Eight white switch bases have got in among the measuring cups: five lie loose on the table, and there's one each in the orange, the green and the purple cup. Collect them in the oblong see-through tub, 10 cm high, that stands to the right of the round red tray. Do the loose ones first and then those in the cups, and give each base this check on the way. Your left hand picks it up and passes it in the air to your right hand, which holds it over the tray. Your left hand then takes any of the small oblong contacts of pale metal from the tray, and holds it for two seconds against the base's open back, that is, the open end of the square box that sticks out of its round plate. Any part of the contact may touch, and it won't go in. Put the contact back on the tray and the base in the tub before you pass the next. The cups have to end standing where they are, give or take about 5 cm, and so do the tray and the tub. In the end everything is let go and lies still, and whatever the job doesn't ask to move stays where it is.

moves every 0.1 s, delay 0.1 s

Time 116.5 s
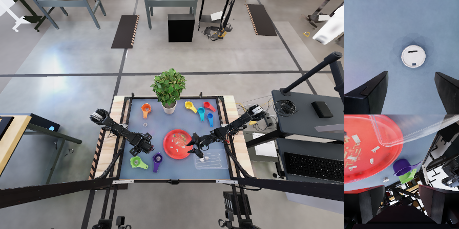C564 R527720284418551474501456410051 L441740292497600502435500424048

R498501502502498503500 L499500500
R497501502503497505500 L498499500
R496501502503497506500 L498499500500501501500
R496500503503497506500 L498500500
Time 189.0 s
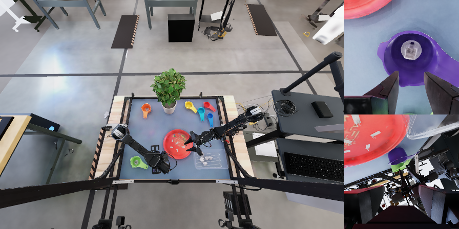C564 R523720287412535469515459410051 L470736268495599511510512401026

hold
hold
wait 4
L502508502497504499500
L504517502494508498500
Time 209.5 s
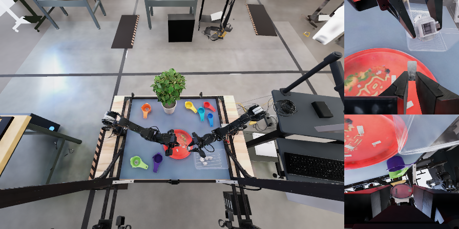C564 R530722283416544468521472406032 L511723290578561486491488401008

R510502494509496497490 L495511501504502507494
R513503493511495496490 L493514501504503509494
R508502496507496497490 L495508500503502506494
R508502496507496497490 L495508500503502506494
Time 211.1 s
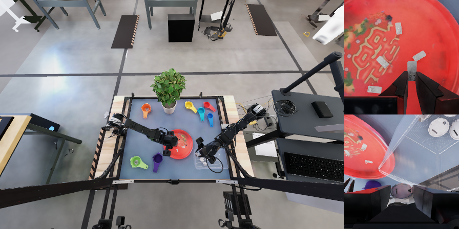C564 R546725275440575472554512417032 L502739292545589491481500402008

R511503494509491495490 L494512501502503507494
R509502495507492496490 L496508500502502505494
R508502496507492496490 L496509500502502505494
R510502494509490495490 L495511500502502506494
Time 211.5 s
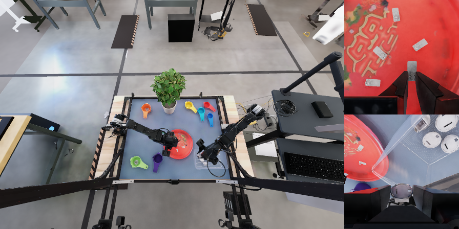C564 R549726273447580474562516424032 L500742292539592492478500402008

R509502495507492496490 L496508501501502505494
R509502495506491496490 L496508501501502504494
R511502494508489494490 L496511500501502505494
R509501495506492496490 L497509500501501504494
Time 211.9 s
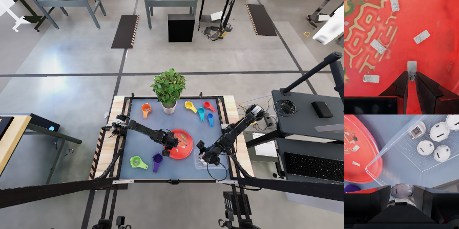C564 R553726271456587476574520436032 L498746293531595493476501403008

R509502496506492496490 L497508500501501502494
R511503495507490494490 L498508501501501502494
R508502495505492496490 L498507500
R508502495505491496490 L499506500
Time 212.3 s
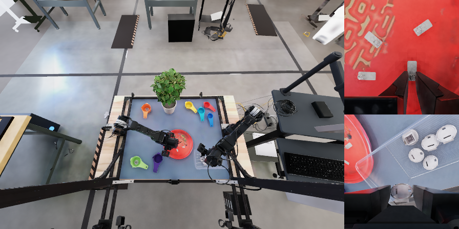C564 R557727269465591478583520448032 L497749293528596493475501403008

R510503494506489494490 L500506500
R508502496504492496490 L499505500
R508504496504492496490 L500503500
R510507495505490494490 L500504500
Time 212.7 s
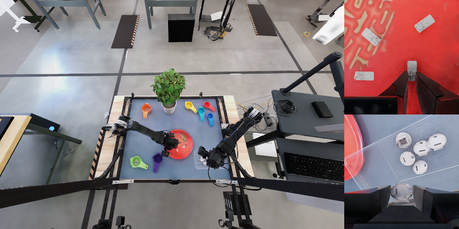C564 R560728267472594480589518458032 L496751293528596493475501403008

R510506495505489494490 L500503499
R510508495504489494490 L500503500
R510509495505489494490
R508508496504491495490
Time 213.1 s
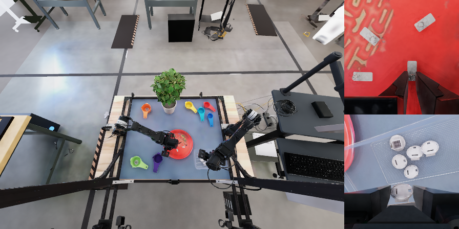C564 R564731265483597483596512474032 L496752293528596493475501403008

R507509496503491495490 L500501500500500500514
R507512496503490495490 L500500499500501500513
R505509498503493496490 L500500500500500500510
R504509498502493497490
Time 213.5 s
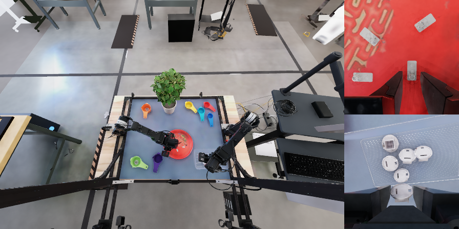C564 R567734264492599486599507487032 L497752293528596493474501403019

R504511498502492496490
R504509499502494497490
R503509499501496497490 L499494499
R503512498501496497490 L499488499
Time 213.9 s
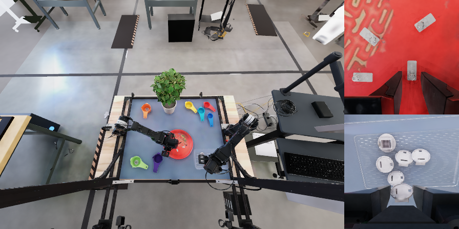C564 R568738264497599488600503495032 L496751293528596493475501403019

R503515498502494497490 L498486499
R503512499502495497490 L499487500
R502511500501498498490 L495490498500501501500
R502511500 L491491496501502501500
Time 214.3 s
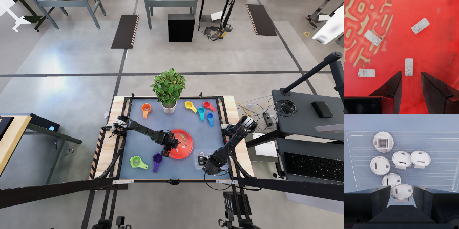C564 R569742263501599489600499501032 L496746292528596493474501403019

R501512500 L489491495501503501500
R501512500 L488492495501502501500
R501510500 L491494497
R501506500500499499514 L490495496501502501507
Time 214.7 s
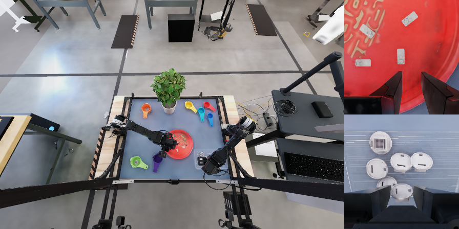C564 R569747263501599489600499501032 L492743290526596494471502404019

R500502500500499500512 L488496495502503502507
R500500500500500500510 L486496495502503502505
L486496494502503502500
L492498497
